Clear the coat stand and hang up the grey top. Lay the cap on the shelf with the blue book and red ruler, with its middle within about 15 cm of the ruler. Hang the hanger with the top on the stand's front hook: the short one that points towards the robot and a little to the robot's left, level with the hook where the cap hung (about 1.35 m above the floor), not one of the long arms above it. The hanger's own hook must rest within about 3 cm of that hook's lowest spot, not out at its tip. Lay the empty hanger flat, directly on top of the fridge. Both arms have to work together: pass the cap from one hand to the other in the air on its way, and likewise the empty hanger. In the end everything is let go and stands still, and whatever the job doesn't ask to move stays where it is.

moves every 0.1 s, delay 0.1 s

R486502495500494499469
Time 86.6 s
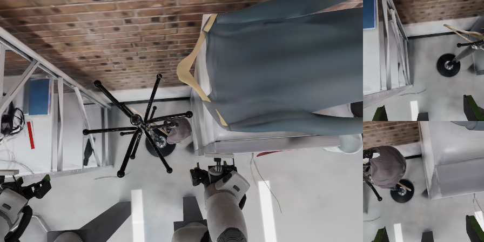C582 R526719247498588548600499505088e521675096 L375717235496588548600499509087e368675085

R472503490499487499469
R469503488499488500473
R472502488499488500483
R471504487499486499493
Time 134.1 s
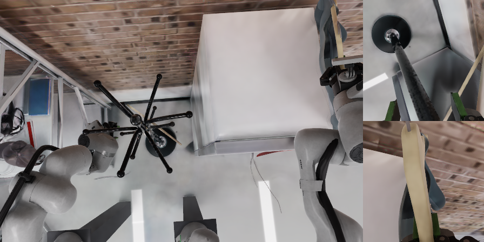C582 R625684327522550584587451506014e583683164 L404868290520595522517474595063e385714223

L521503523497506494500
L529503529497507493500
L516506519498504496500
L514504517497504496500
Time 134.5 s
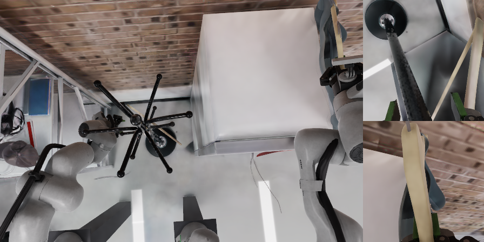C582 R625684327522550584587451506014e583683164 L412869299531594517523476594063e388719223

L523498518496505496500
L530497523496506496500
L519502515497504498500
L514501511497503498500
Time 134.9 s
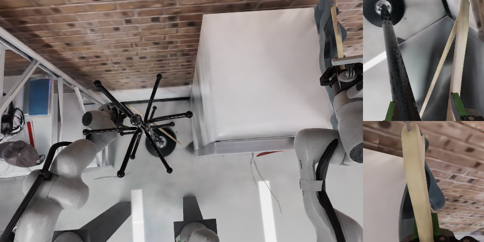C582 R625684327522550584587451506014e583683164 L422869306537592510528479594063e390724222

L513497510497503499500
L515495510497503499500
L512498508498502500500
L509500506498502500500
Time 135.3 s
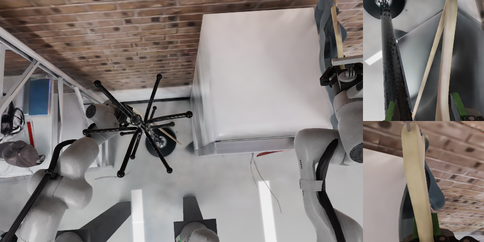C582 R625684327522550584587451506014e583683164 L428868310539592504532482593063e392729222

L507499505
L506499505499501500500
L505500504
L505500504499501499500
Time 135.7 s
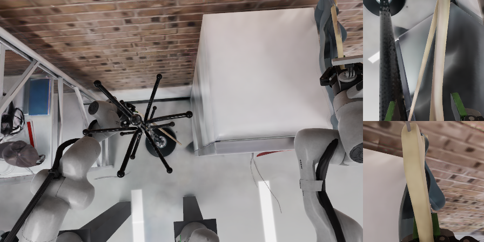C582 R625684327522550584587451506014e583683164 L431867311540592502534484593063e392732222

L506499504498501499500
L503499504
L500500503
hold
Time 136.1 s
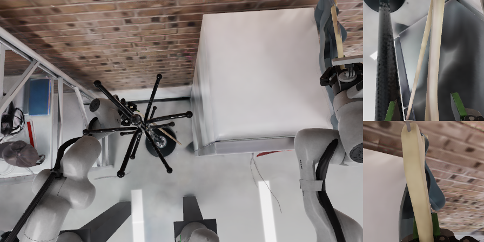C582 R625684327522550584587451506014e583683164 L433867313541591500535485593063e392735222

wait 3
L503515500500499502500
L506529499499497503500
L506525500499498502500
L508521502
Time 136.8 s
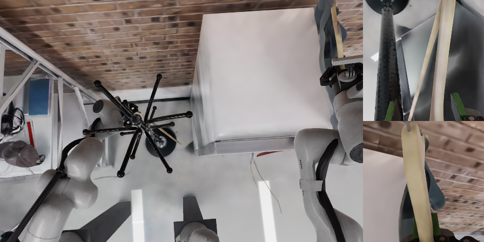C582 R625684327522550584587451506014e583683164 L434874311538592499533487594063e393741221

L509520504501500500500
L507519501501500500460
L504509501501499500460
L501494503500499500460
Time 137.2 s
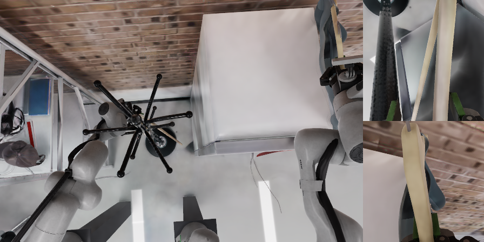C582 R625684327522550584587451506014e583683164 L437882312538592500533486594055e393753218

L500495501499500500460
L499502498499500500460
L499501500500500500470
L500499502501500500480
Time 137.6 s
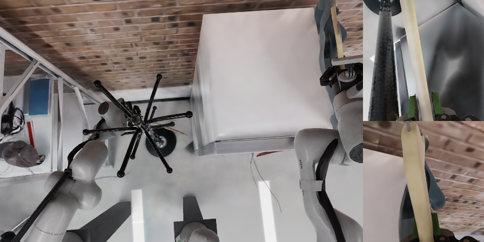C582 R625684327522550584587451506014e583683164 L437881312538592500532487594017e393752218

L500500500500501500486
L500500499500500500486
L500500499500500500486
hold
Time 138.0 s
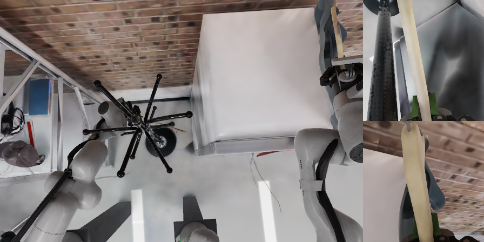C582 R625684327522550584587451506014e583683164 L437881312538592500532486594013e393752218

hold
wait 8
L499497497499499500490
L499494494499498500490
L499491495499495500490
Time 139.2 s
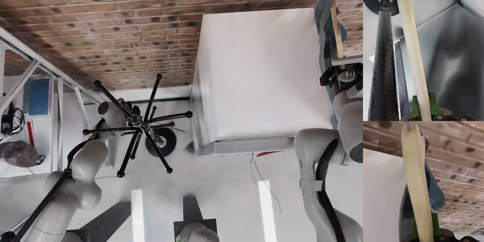C582 R625684327522550584587451506014e583683164 L437881311538592500532487594013e393750219

L501490499499493500490
L502492504499493500490
L502493507500493500490
L502494510500493500490
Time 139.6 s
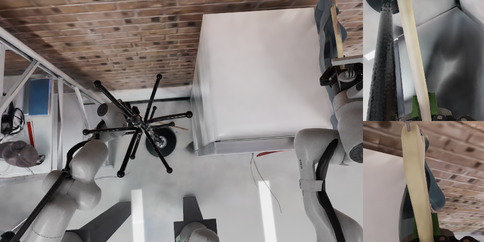C582 R625684327522550584587451506014e583683164 L437878311538593502523488597013e395745219

L503494510500493500490
L504494511501494500490
L505495511501493500490
L505496509500493500490
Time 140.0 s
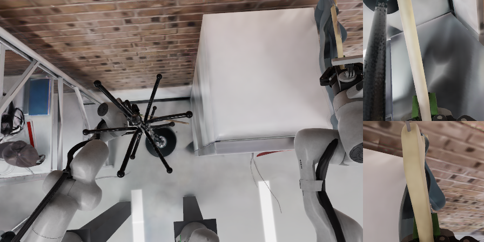C582 R625684327522550584587451506014e583683164 L437875314537593506514488598013e396744219

L505495509500493500490
L505494510501493499490
L506494509501493499490
L507494508500493500490
